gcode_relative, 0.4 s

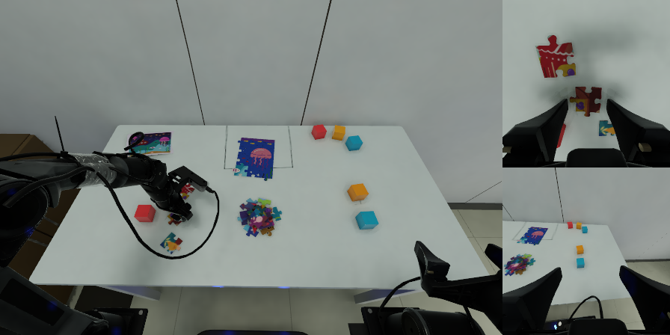R 106 -334 251, 84 -15 -51, -10 -99 13, 100. L 290 229 24, 0 0 -100, -60 -80 0, 66. Camera 9 0 617, 60 1 -80, 0 -100 -1

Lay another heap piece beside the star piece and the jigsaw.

T2 G91 G1 X-4.4 Y-61.5 Z18.5 A-0.2 B0.2 C-1.2 S65.8
